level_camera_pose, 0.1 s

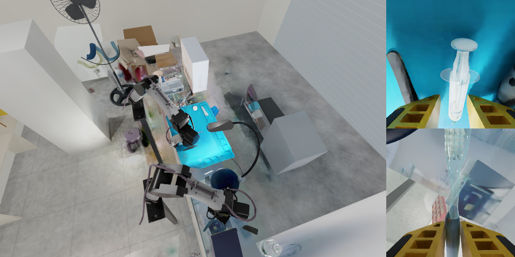R 114 915 117, 0 100 -1, 76 0 -65, 12. L -28 913 505, 19 98 11, -33 -4 94, 25. Camera 930, 0 84 55, 100 0 0
R528729279500600499576500435012 L493728376519598511467496594025

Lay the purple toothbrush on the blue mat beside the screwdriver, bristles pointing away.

R529713283513599495574487434000 L496710378527596507448508585026
